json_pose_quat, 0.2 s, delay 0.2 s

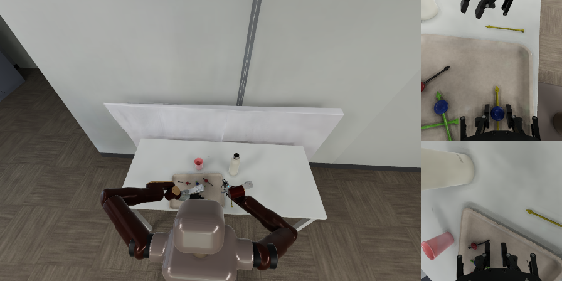R 422 -102 87, 49 18 -85, -79 -30 -53, 18. L 348 41 16, 16 -68 -72, -97 -23 0, 27. Camera -118 -35 1232, 63 4 -77, 7 -100 1
{"right": {"position": [0.422, -0.102, 0.087], "rotation": [0.224, -0.792, 0.546, -0.158], "gripper": 0.018}, "left": {"position": [0.348, 0.041, 0.016], "rotation": [0.233, 0.728, -0.575, 0.293], "gripper": 0.027}}

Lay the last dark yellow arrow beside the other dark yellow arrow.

{"right": {"position": [0.427, -0.069, 0.087], "rotation": [0.228, -0.793, 0.543, -0.155], "gripper": 0.028}, "left": {"position": [0.348, 0.041, 0.022], "gripper": 0.009}}
